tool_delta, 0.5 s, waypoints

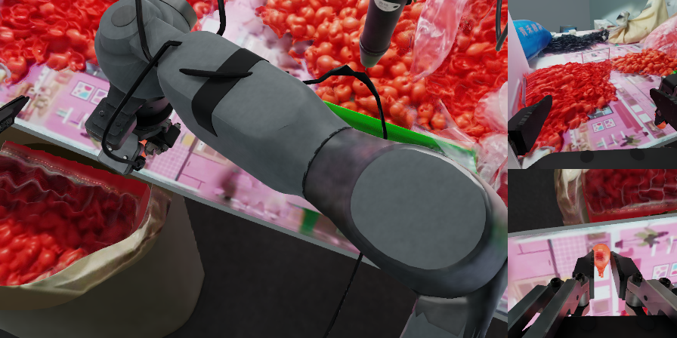R -153 925 389, -16 98 9, -87 -18 45, 20. L -308 780 426, 62 26 74, 77 -3 -64, 100. Camera 959, 0 93 36, 100 0 0

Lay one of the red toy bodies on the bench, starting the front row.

R498498515496503483488
